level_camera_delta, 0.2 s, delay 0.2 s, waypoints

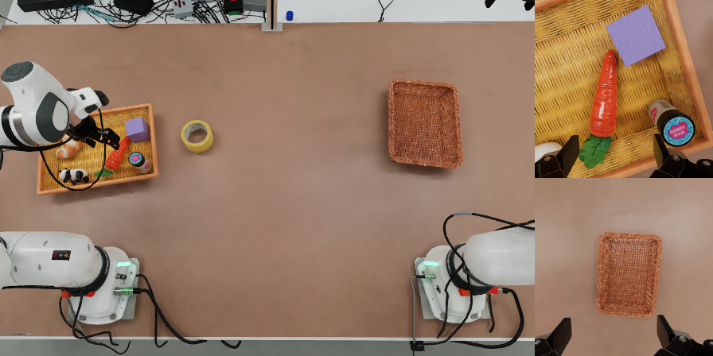R 539 555 614, -6 100 -2, 100 6 -5, 89. L -518 907 437, 7 100 -3, 98 -8 -16, 79. Camera 1042, -1 94 34, 100 1 0

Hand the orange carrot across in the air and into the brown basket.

L476498489502513496501
